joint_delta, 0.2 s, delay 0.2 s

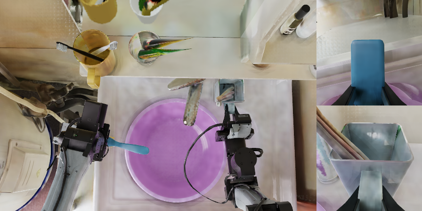R joints 6 114 34 69 1 0, 464 -203 84, 98 8 -19, 8 -100 0, 18. L joints -12 109 84 -60 -1 -91, 369 179 81, 10 1 -99, 98 -19 10, 25. Camera 290 -2 1139, 17 1 -99, 1 -100 -1

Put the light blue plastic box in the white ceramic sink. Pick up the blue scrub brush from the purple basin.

R500544502535496496482 L506492491492511471475
